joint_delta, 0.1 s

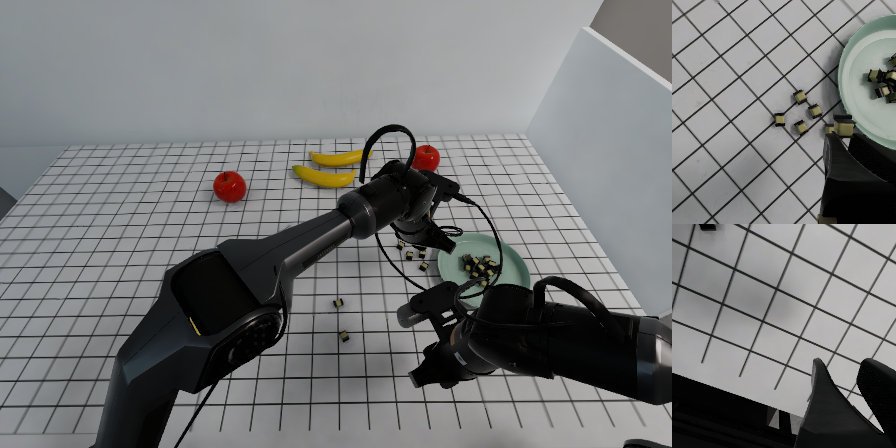R joints 54 80 -43 -7 52 34, 155 -118 82, 13 5 -99, 41 -91 1, 30. L joints -50 130 -115 3 55 -9, 377 -119 100, 31 -34 -89, -66 -75 6, 12. Camera 28 33 583, 63 2 -78, 0 -100 -3

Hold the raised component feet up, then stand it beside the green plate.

R500500500500500500501 L492603411508630505488
